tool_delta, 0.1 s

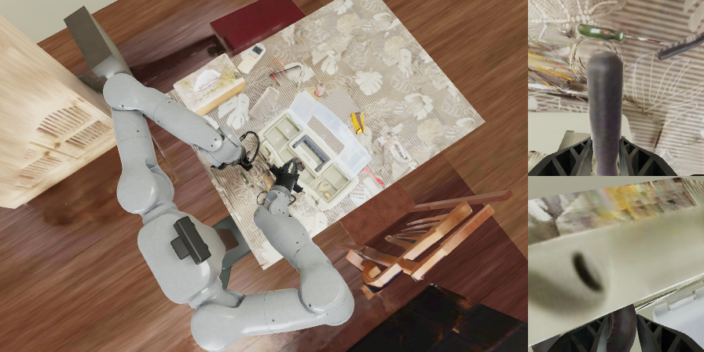R 107 1024 246, 33 46 82, -75 -40 53, 15. L -71 997 262, 20 97 11, -67 5 74, 15. Camera 1213, 0 98 19, 100 0 0

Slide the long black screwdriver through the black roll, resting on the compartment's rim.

R501499500500500500513 L500500500500500500485
